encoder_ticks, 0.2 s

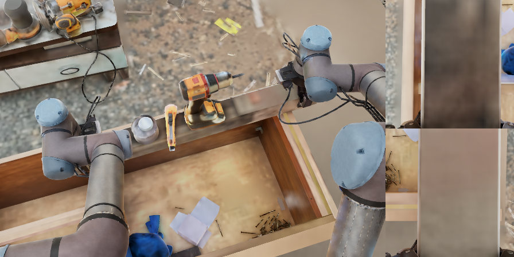R joints 69 -58 97 -129 -92 75, 631 -418 433, -2 -4 -100, 100 -9 -1, 78. L joints 78 -50 87 -126 -93 -96, 692 288 406, -2 -4 -100, -100 9 2, 78. Camera 132 148 1641, 39 -16 -91, -37 -93 0
2835,1384,3153,584,1002,2900,78,2938,1478,3040,614,992,953,78

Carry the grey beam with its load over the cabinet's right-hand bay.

2834,1379,3160,583,1003,2900,68,2939,1478,3040,613,991,953,67
